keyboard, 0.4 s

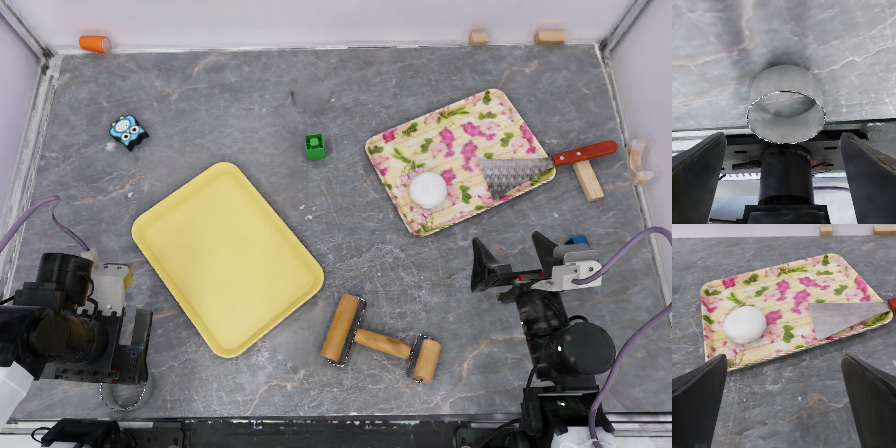R 241 680 227, -13 2 99, 99 6 13, 85. L -340 741 51, 1 100 6, 100 0 -7, 84. Camera 817, -2 94 35, 100 2 0

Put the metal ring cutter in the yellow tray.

-
